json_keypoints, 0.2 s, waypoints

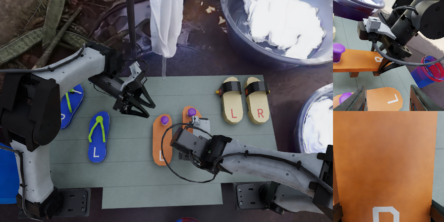R 163 -109 147, 26 7 -96, -5 -100 -8, 70. L 264 38 270, -52 -81 -25, -80 37 47, 44. Camera 55 3 883, 31 -3 -95, -3 -100 2
{"right": {"points": [132.0, -116.6, 262.4, 165.6, -63.8, 150.6, 161.2, -153.3, 143.1]}, "left": {"points": [326.5, 135.4, 300.0, 237.9, 49.6, 285.3, 289.3, 25.8, 255.0]}}

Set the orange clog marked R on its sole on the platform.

{"right": {"points": [117.2, -108.6, 233.1, 147.8, -86.8, 116.5, 145.9, -136.2, 117.2]}, "left": {"points": [326.8, 135.4, 300.2, 237.9, 49.7, 285.7, 290.0, 25.6, 254.9]}}
